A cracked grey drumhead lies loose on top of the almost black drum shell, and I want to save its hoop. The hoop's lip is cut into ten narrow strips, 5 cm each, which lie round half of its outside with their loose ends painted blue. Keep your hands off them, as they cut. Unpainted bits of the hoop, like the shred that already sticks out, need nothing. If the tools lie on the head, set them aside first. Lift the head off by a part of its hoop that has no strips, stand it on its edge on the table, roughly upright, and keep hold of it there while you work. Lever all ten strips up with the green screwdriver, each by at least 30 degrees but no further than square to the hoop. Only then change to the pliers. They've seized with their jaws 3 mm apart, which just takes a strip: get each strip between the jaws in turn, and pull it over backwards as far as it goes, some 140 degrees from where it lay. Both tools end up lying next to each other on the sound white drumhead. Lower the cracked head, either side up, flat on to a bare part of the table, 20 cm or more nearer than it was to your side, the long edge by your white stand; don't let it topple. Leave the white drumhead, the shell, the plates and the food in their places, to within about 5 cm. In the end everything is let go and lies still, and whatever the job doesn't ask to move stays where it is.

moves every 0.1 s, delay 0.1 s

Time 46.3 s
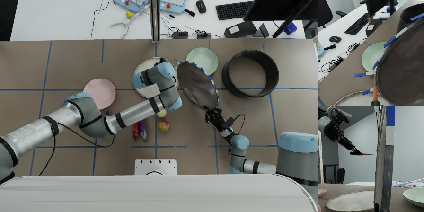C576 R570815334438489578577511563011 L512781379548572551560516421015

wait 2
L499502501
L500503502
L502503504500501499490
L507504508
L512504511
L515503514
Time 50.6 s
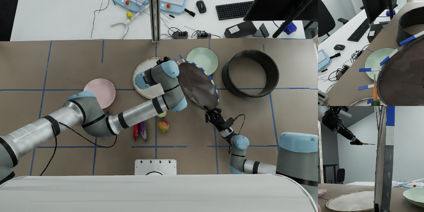C576 R570815334438489578577511563011 L515769378546570555557525421015

L505496496
L505496496502500501490
L505496496502500501490
L505496496502500502490
L505496496
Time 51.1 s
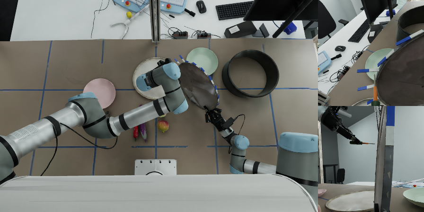C576 R570815334438489578577511563011 L516769377545569556556528422015

L505496497502501501490
L505497497502501501490
L505497497502501501490
L505496497502501501490
L505496497
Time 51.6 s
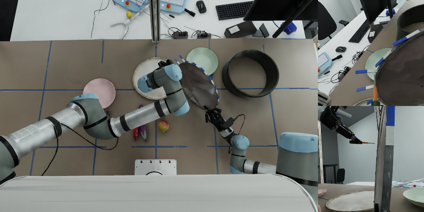C576 R570815334438489578577511563011 L516769376544569558555530422015

L504496497
L503497498
L503497499
L503497499
L502497500
L502497500
L502498500
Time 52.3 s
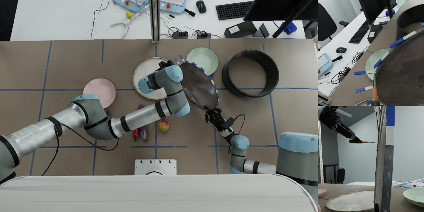C576 R570815334438489578577511563011 L517768375544569558554531422015

hold
hold
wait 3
L502502501501499501490
L504502503
L509503506
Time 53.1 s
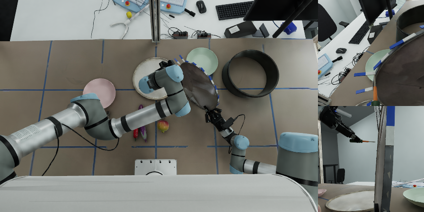C576 R570815334438489578577511563011 L518768375544568558554531422015

L513503509
L516503512
L515503512
L514499506
L513494501
